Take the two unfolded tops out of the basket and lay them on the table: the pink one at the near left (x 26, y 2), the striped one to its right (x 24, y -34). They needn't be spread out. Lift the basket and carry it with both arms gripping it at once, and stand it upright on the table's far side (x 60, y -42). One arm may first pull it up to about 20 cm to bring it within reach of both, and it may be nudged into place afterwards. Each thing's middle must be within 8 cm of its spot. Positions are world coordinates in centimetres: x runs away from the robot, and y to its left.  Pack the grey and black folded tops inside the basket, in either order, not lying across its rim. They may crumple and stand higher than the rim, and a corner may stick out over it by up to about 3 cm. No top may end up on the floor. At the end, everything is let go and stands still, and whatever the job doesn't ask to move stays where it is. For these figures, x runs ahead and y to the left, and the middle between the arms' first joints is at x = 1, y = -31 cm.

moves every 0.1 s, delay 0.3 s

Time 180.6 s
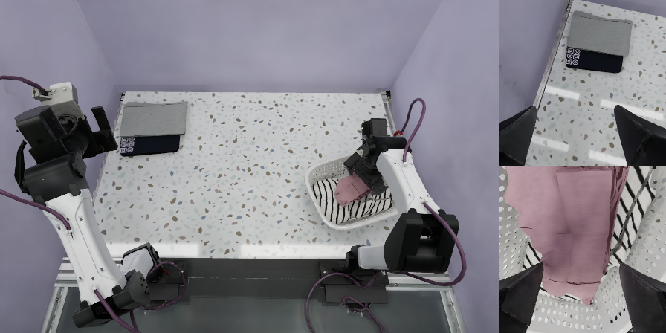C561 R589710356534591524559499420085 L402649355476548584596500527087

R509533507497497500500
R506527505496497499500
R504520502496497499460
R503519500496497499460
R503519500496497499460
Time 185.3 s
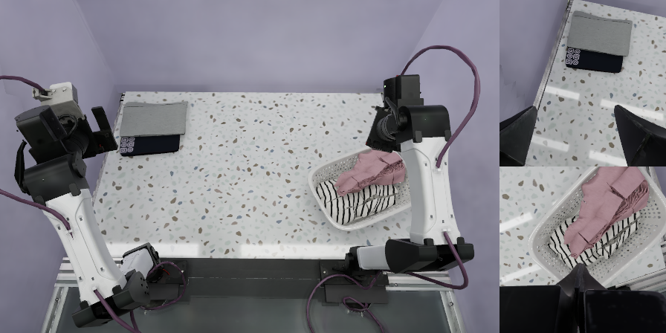C561 R582663360521583552593499464000 L402649355476548584596500527087

R499499504
R502508501502502505514
R505517498503505510509
R510533493505510519525
R513541489508515526515
R512544490512518532530
R508543494515518534518
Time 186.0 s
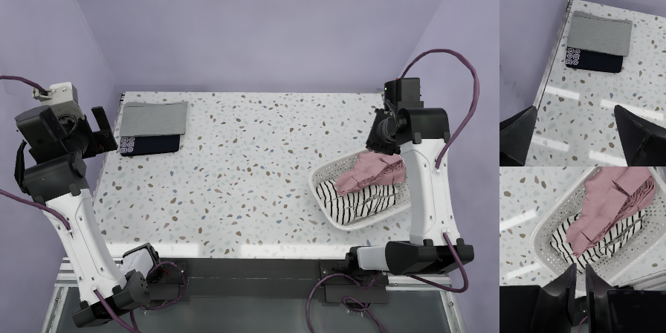C561 R584669358518585550592504461013 L402649355476548584596500527087

R507543499516517536530
R506543501517517536518
R507542501517516536530
R506540501517515535518
R504531503517512529521
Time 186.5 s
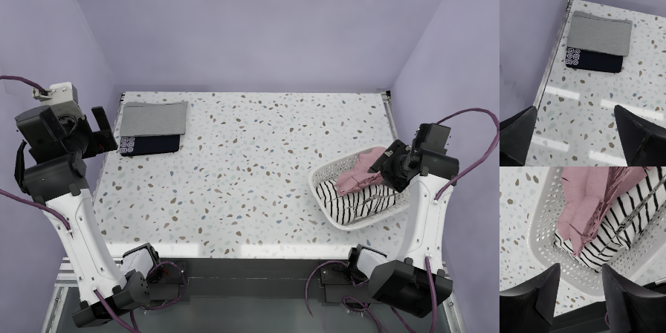C561 R593693347499584554564542436062 L402649355476548584596500527087

R503523504516509524509
R499509507513504515507
R498500508510501509500
R497496508507499505500
R497497505505499504500
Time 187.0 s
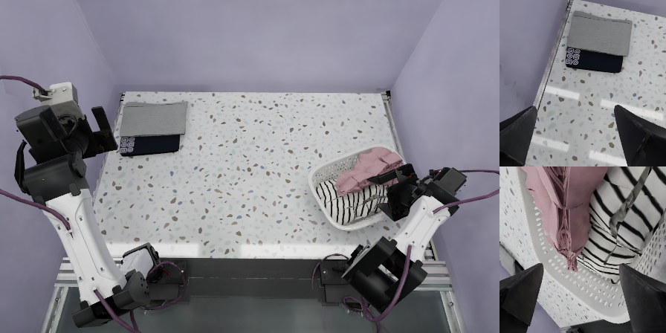C561 R596706345487575564536564432085 L402649355476548584596500527087

R496499504504499504500
R497500503503500504500
R497500503503500504500
R497500502503500504500
R496500502502500504500
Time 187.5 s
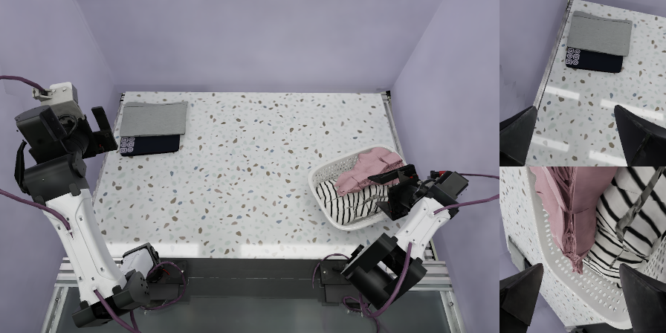C561 R596705346485572567536567436085 L402649355476548584596500527087

R496501502502500504500
R496501501502500504500
R497501501502500504500
R497501501502500504500
R496501501502500504500
R497501501502500504500
R496501501502500504500
R496501501502500504500
R497501501502500504500
R497501501502500504500
R496501501502500504500
R496501501502500504500
R496501501502500504500
R497501501502500504500
R497501501502500504500
R496501501502500504500
R495507510502500504500
R494514519502500504500
R493521527502500504500
R494525531501501503500
R498524531502503502500
R501522530502504500500
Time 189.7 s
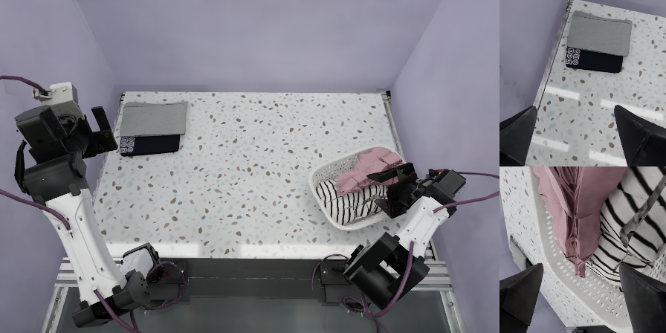C561 R594708350482571568536569437085 L402649355476548584596500527087

R502521528503505500500
R501521526502504499500
R502515519502504499500
R504509512502504499500
R505506505502504499460
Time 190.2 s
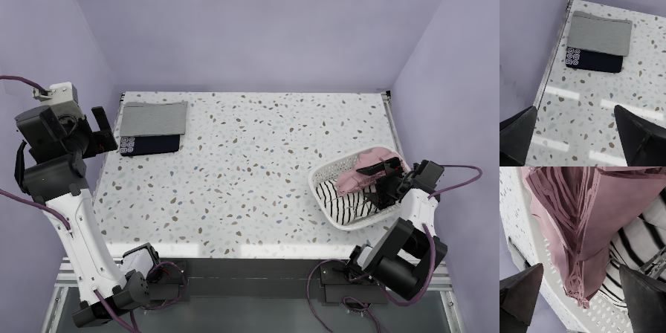C561 R592716359480571567535569437085 L402649355476548584596500527087

R504506502501503499460
R504507501500502499460
R503508499499502499460
R503509498499502499460
R503509497498502499460
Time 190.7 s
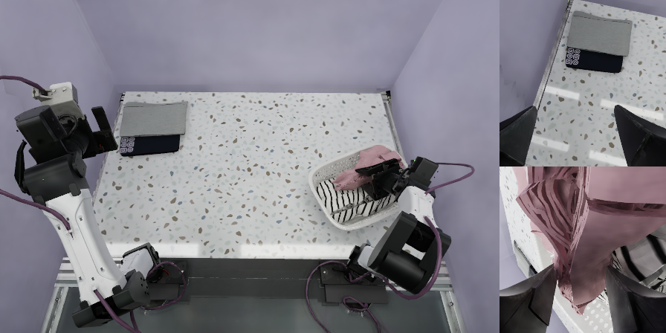C561 R592717363481569569534571438051 L402649355476548584596500527087

R503509497498502499460
R503510497498502499460
R502501497498502499490
R501492497498502499490
R501482497498502499490
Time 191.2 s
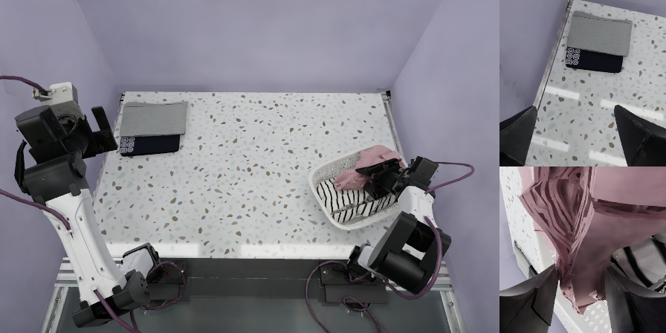C561 R592716363481569570534571439049 L402649355476548584596500527087

R500473497498502499490
R499468497
R498467498
R497475498
R496484499
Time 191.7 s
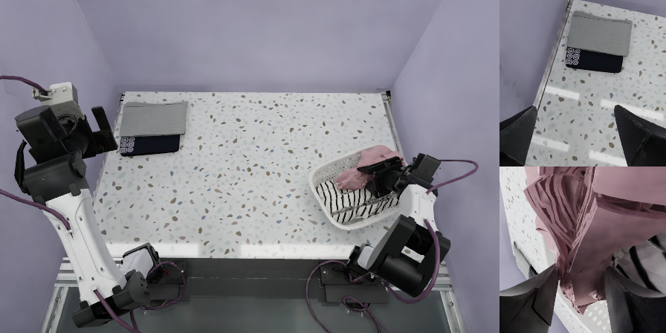C561 R592711363483571568535569437048 L402649355476548584596500527087

R497490500
R497491501
R498491502
R498490502503500501490
R498490502503500501490
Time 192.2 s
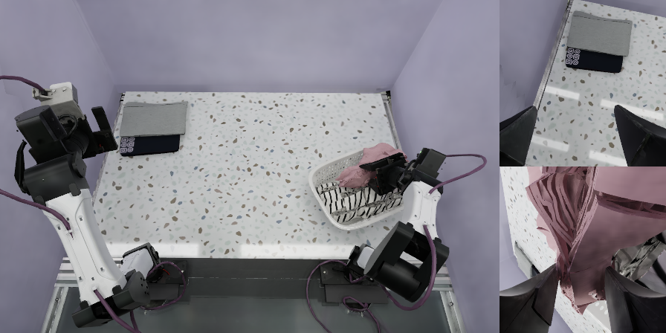C561 R592708362484573567535568435048 L402649355476548584596500527087

R498490502503500501490
R498490502503500501490
R498490502503500501490
R498490503503500501490
R498492503
R499494503
R499496503
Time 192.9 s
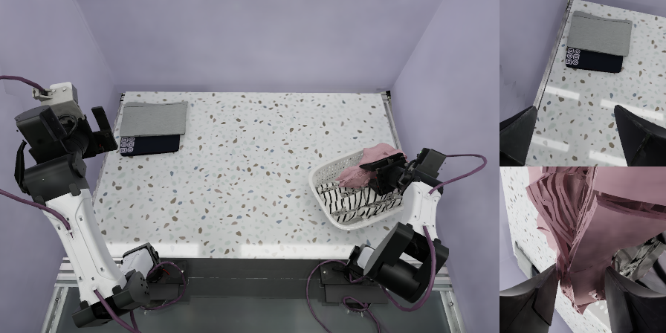C561 R592707362484572567534568435048 L402649355476548584596500527087

R499496503
R499496503
R499496503
R499496503
R499496503
R499496503
R499496502
R499497502
R500498502
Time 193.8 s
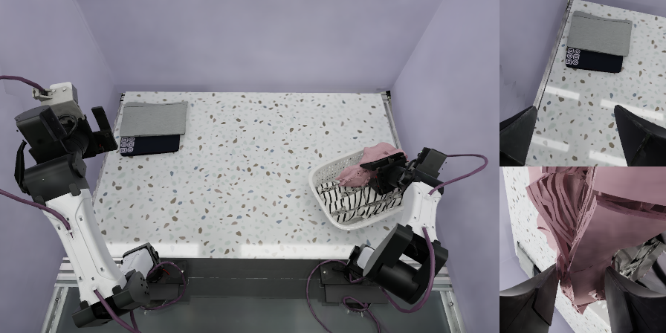C561 R592706362484572568534568435048 L402649355476548584596500527087

R500498502
R500499501
hold
hold
hold
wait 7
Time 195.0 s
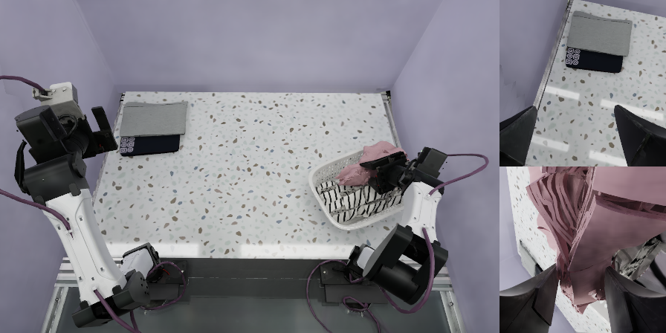C561 R591705362483571569534570436048 L402649355476548584596500527087

hold
hold
hold
hold
hold
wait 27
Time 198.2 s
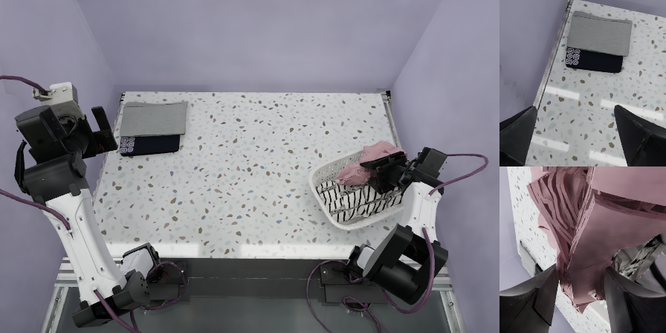C561 R592705362483571569534570437048 L402649355476548584596500527087

hold
hold
hold
hold
hold
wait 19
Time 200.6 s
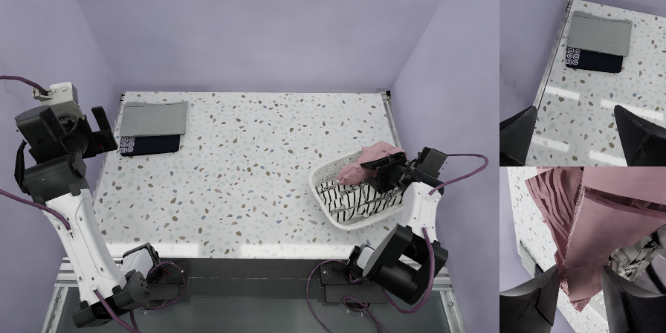C561 R592705362483571569534570437044 L402649355476548584596500527087

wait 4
R500489500500499500490
R500479500501497501490
R500467501501495501490
R500458502502493501490
R497455501502492501490
R495458498501492503490
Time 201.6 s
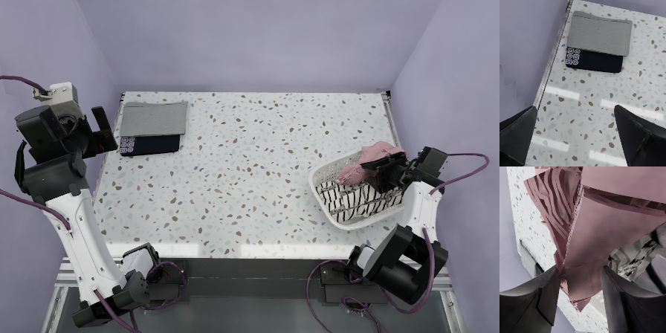C561 R591702362482571568534569437044 L402649355476548584596500527087

R492460496499492504490
R491459495499491504490
R489457496499491504490
R487455495500490504490
R486458495500491505490
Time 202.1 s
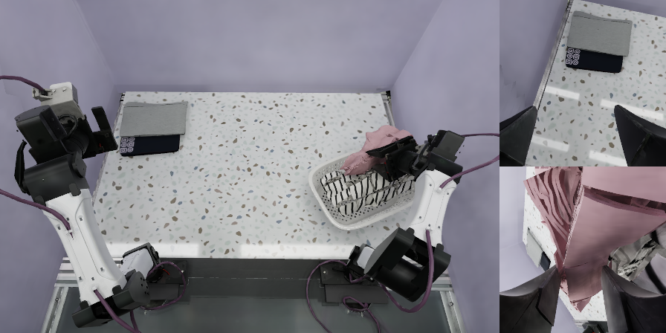C561 R591685364477568569540571443044 L402649355476548584596500527087

R486461495499491505490
R488475495498493505490
R490487495498494504490
R492497495498496504490
R493498497498497504490
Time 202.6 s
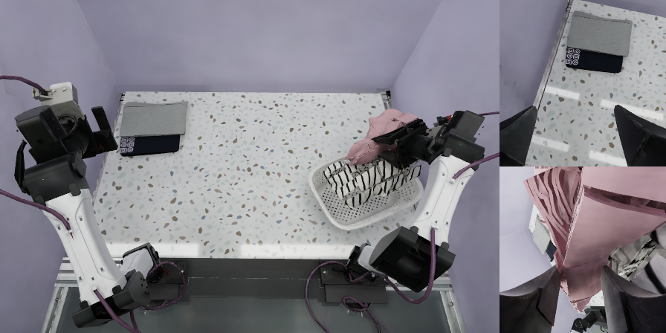C561 R589669364472567569544573447044 L402649355476548584596500527087

R495497499500497503490
R495496500500497503490
R496496500500497503490
R496496500500497503490
R496496500501497502490
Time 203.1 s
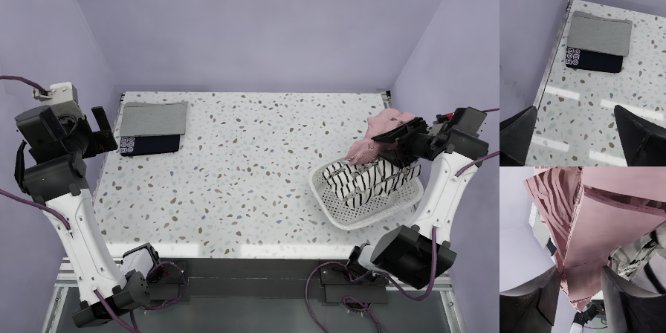C561 R588669363470568567544572446044 L402649355476548584596500527087

R497496501501498502490
R497496501501498502490
R497495501501498502490
R497495501501498502490
R497496501501498502490
R497495501501498502490
R497495501501498502490
R497495501501498502490
R497496501501498502490
R497495501501498502490
R497496501501498502490
R497496501
R497496501
R498496501
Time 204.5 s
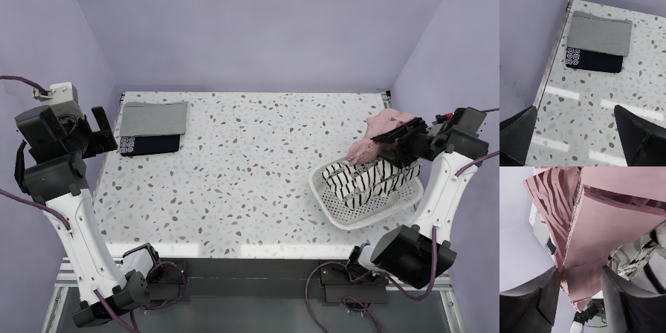C561 R587669363469568567543573447043 L402649355476548584596500527087

R498496501
R498496501
R498497500
R499497500
R499497500
R488496500500495501490 L510505496499507503500
R477496500500491501490 L520510493498513505500
R458496499500484501490 L538518486496524509500
R446496499500480501490 L552525482494532512500
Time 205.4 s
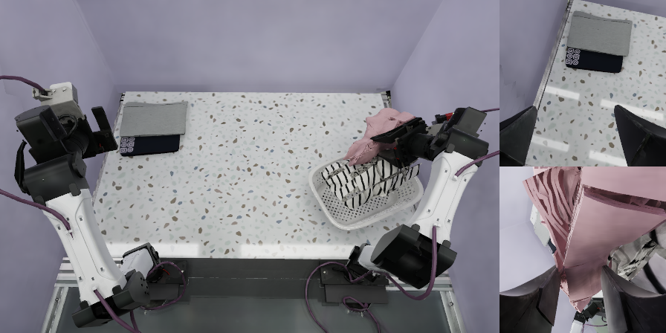C561 R587669363468567567543573447043 L402649355476548584596501527087

R439495498500478501490 L559531478493538514500
R438494497500478501490 L560534477491540516500
R439494498500479500490 L558537476490540517500
R441496499500479500490 L557538477489540517500
R442499500500480500490 L553540476489538518500
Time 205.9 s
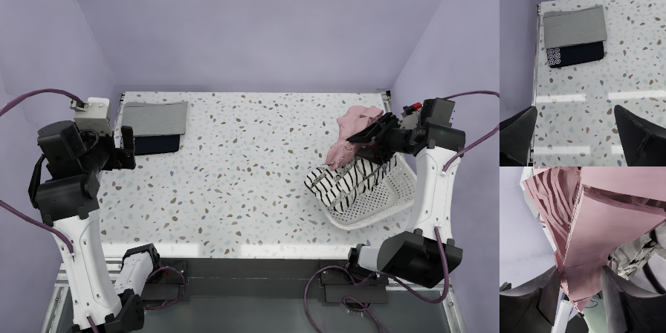C561 R565669363450567554556573462043 L420655349502548587598515490087

R443500502501481499490 L548543476489535519500
R443501502502481499490 L545543476491534520492
R443500502503481499490 L543543477492533520492
R443502501503481499490 L541543479493532520488
R443503501503481499490 L542544481493533521493
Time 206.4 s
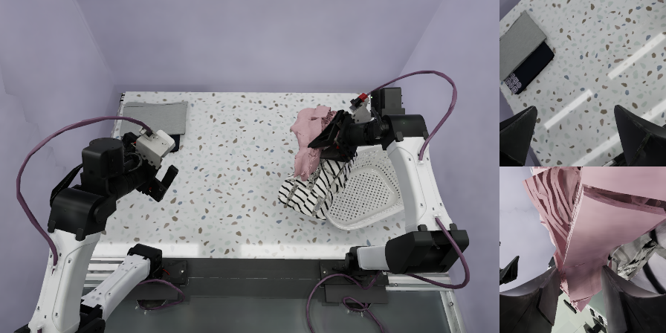C561 R539669359433567532565574482043 L445666340539559570571528436085

R445509501503483499490 L543547483493533521486
R447514501503484500490 L543547484494534520490
R456525502504487500490 L544546484495535519484
R463531503504489500490 L546543484496537516490
R474538506505493500490 L549542482495539515483
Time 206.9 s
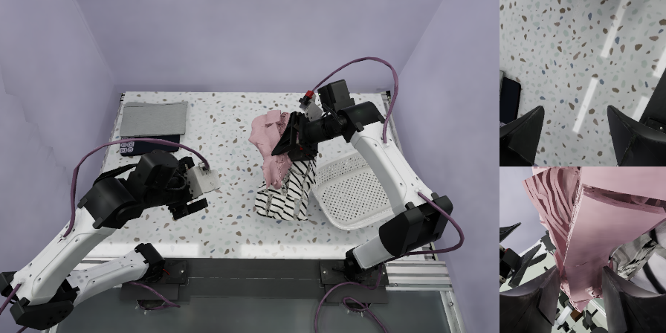C561 R515673356427567510568574501043 L464681331551576541526532409065

R482546506504496500490 L549543481494540514489
R489551507503499500490 L542536482495535511487
R492551509504500500490 L536530484495530509494
R493548510505501501490 L522514489497520503500
R492547511505501501490 L513503493498512500500
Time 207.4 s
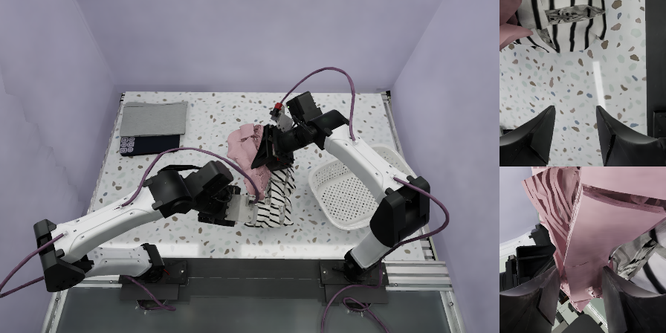C561 R504687354426568501567573509043 L483698326543590512475525406044

R492548511505502501490 L507495496499507498500
R493550510504502500490 L505494497499504498500
R494548509504502500490 L504495497499503498500
R495543509504502500490 L503496496499502498500
R496528510504503500490 L502497496498502499500
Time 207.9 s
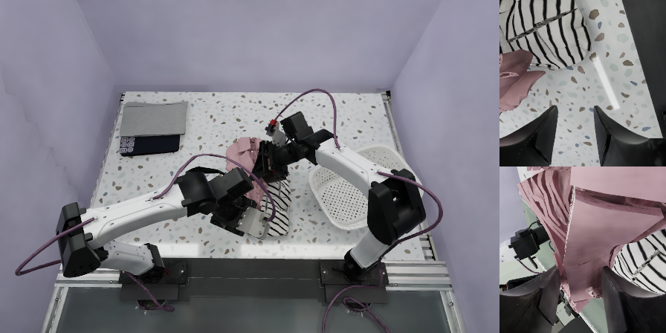C561 R503705354426567501567574510043 L487703324540591504460522411040

R497517509504503500490 L502497496498502499500
R500511507503503499490 L501497496
R501509505502503498490 L501497496
R502510504501502497490 L501497496
R503510503500502497490 L501497496
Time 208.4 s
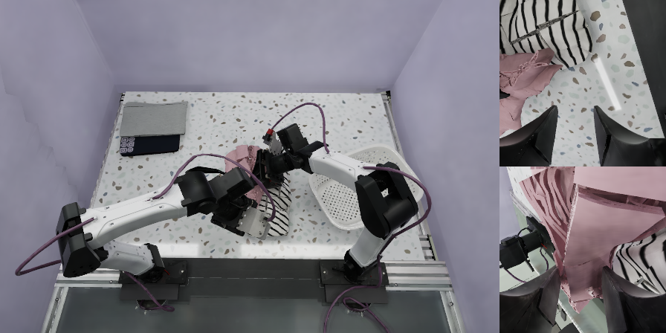C561 R501713355424565502565575512043 L488703324541591504460522411040

R503510503500502497490 L501497496
R503510503500503497490 L501497497
R503510503500503497490 L500498497
R503510503500503497490 L499499498
R503510503500503497490 L497501498
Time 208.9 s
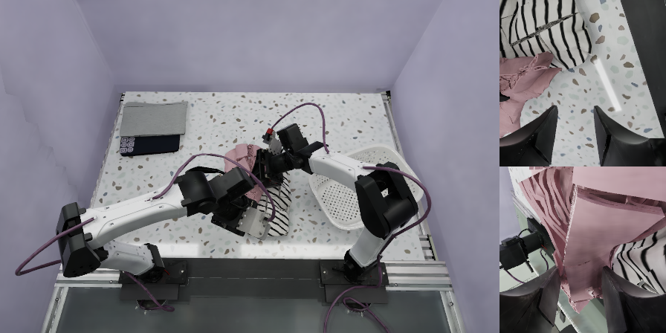C561 R501713355424565503565575513043 L488702324542591503459522411040

R503510503500502497490 L497501498
R503510503500502497490 L497501498
R503509502500502497490 L497501498
R503509502500502497490 L497501498
R503508502500502497490 L497501498
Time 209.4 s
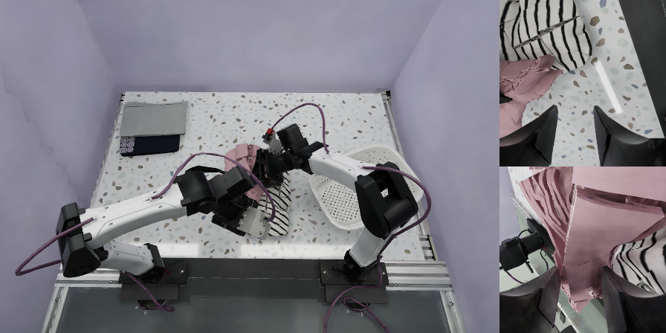C561 R501714355424565503565575512043 L489702324542591503459522411040

R503508502500502497490 L497501498
R503508502500502497490 L497501498
R503508502500502497490 L498501499
R503508502500502497490
R503508502
R502507501
R502505500
R502504500
R501503500
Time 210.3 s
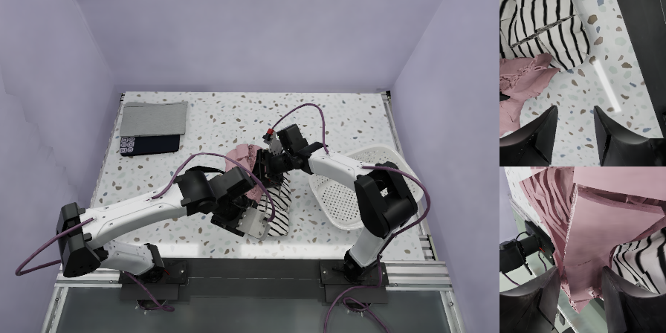C561 R501715356425566504566574512043 L488702323541591502459521411040

R501503499
R501503499 L513505500503497501500
R502503499 L525510500506494502500
R502502499 L548519501511488503490
R502502499 L564524507515481503490
R502502499 L566531516517479501489
R501502499 L560535524517478499500
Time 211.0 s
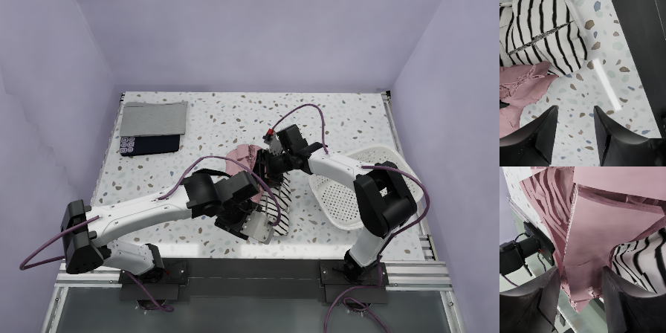C561 R501715356426567505567574512043 L493705320538593503457520412037

R501502499 L542538530513482496500
R501502499 L531538531510486495500
R501502499 L523534528508491494500
R501502499 L516533524507493494500
R501502499 L508533521506494496500
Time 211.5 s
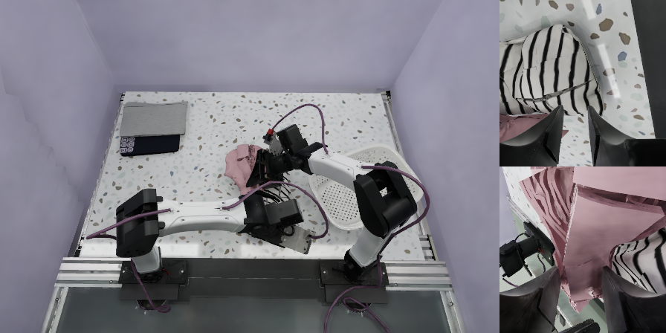C561 R501715356426567505567574511043 L513722322530594518467528410027

R501502499 L502532518505495498500
R501502499 L501530516504496499500
L499532516504496500500
L494531513503496502500
L489529511503496503500
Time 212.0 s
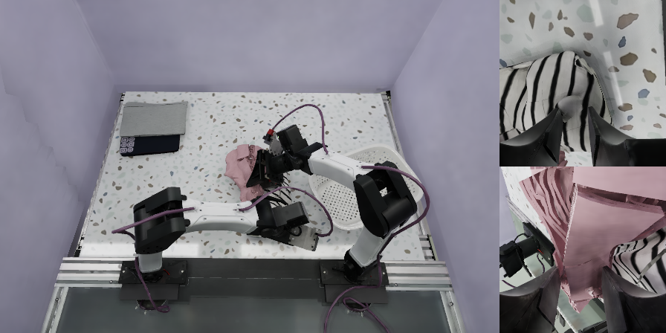C561 R501716356426567505567573511043 L520730326535591522472533410027

L485526510502496505500
L483524509502496505500
L482523509502496506500
L482523509502496506500
L482523509501496506500
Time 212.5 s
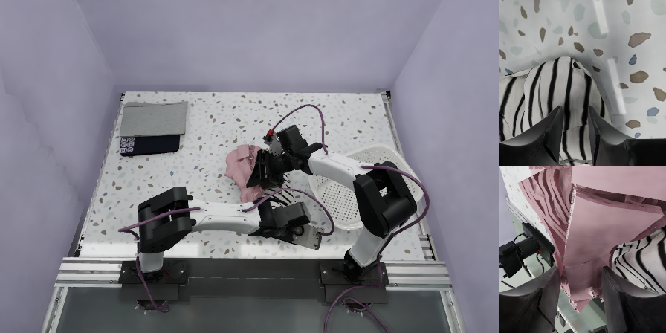C561 R501716356426567505567573511043 L523732327539589523473535410027

L482523509501496506500
L482523509501496506500
L481523508501496506500
L481523508501496507500
L481523508501496507500
L481523508501496507500
R498497500 L481523508501496507500
R496495500 L481523508501496507500
R494493501 L481523508501496507500
R492491501 L481523508501496507500
R490489503 L481523508501496507500
R490487505 L481523508501496507500
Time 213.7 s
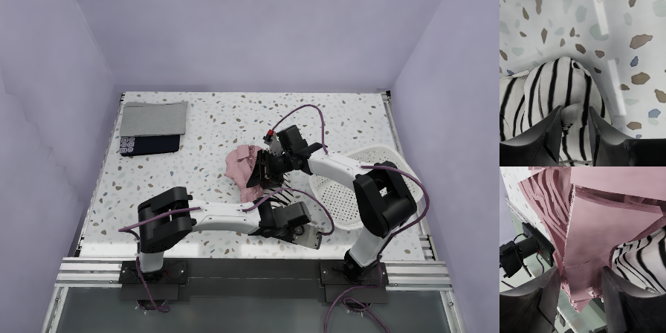C561 R501716356426567504567573511043 L523732328539589523474535410027

R491487506 L481523508501496507500
R491486507 L481523508501496507500
R490486507 L481523508501496507500
R489485508 L481523508501496507500
R489485508 L481523508501496507500
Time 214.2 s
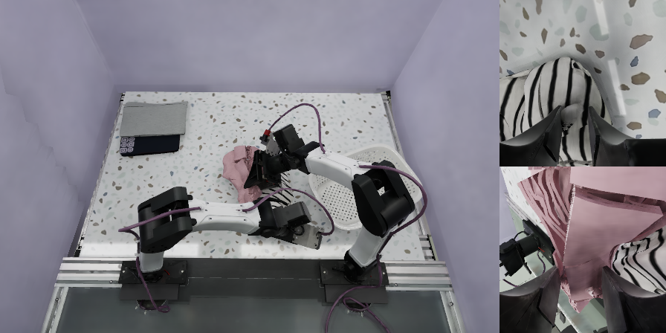C561 R499715355426568502567573511043 L523732328539589524474535410027

R489485509 L481523508501496507500
R489485509502502501490 L481523508501496507500
R490485508502502501490 L481523508501496507500
R490485508502502501490 L481523508501496507500
R490485508502502501490 L481523508501496507500
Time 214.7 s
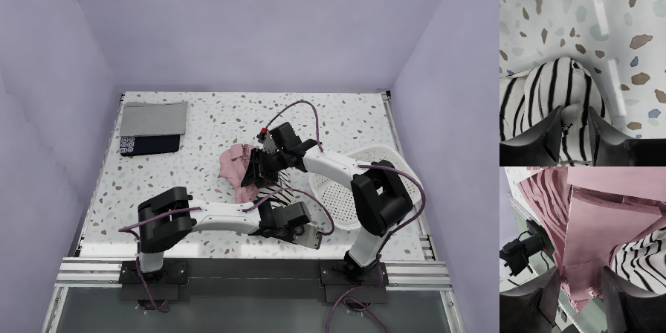C561 R496713355426568502567573511043 L523732328539589524474535410027

R489484509502502501490 L481523508501496507500
R489484509502502501490 L481523508501496507500
R489484509502502501490 L481523508501496507500
R489485508502503501490 L481523508501496507500
R490485508502503500490 L481523508501496507500
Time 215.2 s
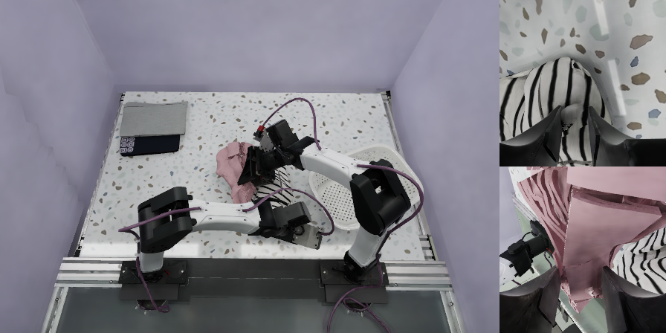C561 R494710356426567502567573512043 L523732328539589524474535410027

R490485508502502500490 L481523508501496507500
R490484509502502501490 L481523508501496507500
R490484509502502501490 L481523508501496507500
R490485508502502501490 L481523508501496507500
R489485507502502501490 L481523508501496507500
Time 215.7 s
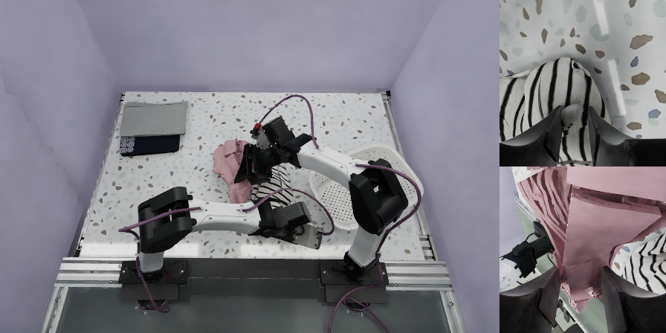C561 R491708357426568502567573512043 L523732328539589524474535410027

R488484507502502501490 L481523508501496507500
R490485507502503501490 L481523508501496507500
R490484508502503501490 L481523508501496507500
R490484509502503501490 L481523508501496507500
R489483509502502501490 L481523508501496507500
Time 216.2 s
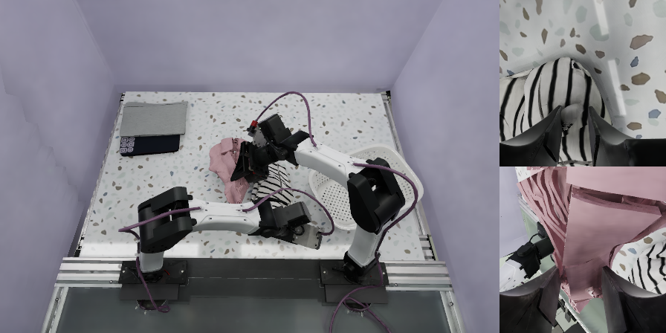C561 R489706357426568501567573512043 L523732328539589524474535410027

R489483509503502501490 L481523508501496507500
R489484507502502501490 L481523508501496507500
R489484507502502501490 L480523508501496507500
R490485507502502501490 L481523508501496507500
R490484508502502501490 L481523508501496507500
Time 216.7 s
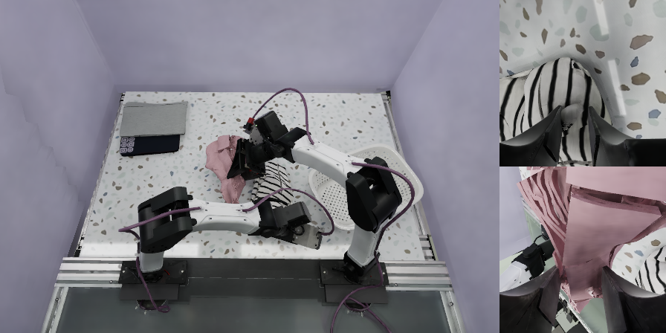C561 R486703358426568502567573511043 L523732328539589524474535410027

R490484508502503501490 L481523508501496507500
R490483508503503501490 L480523508501496507500
R489483507503503501490 L480523508501496507500
R489483507503502501490 L480523508501496507500
R489483508502502501490 L480523508501496507500
